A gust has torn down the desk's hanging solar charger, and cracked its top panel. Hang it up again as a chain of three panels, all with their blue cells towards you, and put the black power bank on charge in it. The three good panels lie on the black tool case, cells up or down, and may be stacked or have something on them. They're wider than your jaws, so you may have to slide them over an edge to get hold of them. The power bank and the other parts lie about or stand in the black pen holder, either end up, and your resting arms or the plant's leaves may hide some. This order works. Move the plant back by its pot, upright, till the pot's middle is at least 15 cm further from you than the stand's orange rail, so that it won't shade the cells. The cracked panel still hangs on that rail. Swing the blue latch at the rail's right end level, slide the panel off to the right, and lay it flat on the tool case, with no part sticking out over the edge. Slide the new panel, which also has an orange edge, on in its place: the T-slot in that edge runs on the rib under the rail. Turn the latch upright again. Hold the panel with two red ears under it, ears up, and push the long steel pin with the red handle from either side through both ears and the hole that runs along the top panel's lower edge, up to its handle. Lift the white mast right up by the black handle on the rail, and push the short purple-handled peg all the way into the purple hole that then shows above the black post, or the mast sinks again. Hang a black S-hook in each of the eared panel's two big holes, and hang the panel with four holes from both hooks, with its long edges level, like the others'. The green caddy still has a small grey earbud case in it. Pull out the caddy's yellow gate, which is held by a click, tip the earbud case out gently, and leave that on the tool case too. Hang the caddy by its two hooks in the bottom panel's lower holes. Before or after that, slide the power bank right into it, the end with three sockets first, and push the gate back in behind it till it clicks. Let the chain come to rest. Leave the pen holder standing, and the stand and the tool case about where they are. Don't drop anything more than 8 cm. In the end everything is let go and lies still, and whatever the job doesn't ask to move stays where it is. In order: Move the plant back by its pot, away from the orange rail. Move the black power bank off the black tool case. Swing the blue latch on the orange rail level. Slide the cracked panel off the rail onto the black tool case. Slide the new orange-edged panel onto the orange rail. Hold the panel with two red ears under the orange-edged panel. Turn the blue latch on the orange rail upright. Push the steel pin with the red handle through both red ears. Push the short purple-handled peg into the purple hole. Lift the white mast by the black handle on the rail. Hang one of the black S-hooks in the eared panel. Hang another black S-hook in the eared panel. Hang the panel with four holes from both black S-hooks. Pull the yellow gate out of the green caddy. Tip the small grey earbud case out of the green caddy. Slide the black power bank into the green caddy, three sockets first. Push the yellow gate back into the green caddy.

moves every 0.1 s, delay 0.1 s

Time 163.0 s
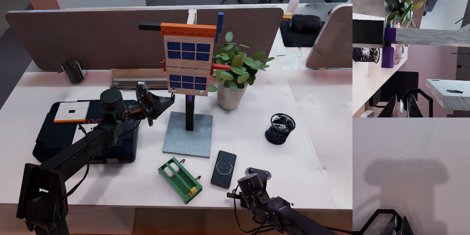C552 R560702316513586550596501473003 L495638374593504535502400508003

hold
hold
hold
hold
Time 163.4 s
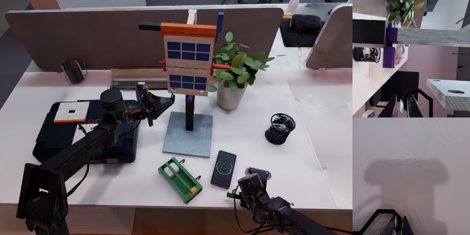C552 R560702316513586550596500473003 L495638374593505535502400508003

L500499503501499500498
L501499506501498500498
L501500508502497500498
L500503510501497500498
L501504512
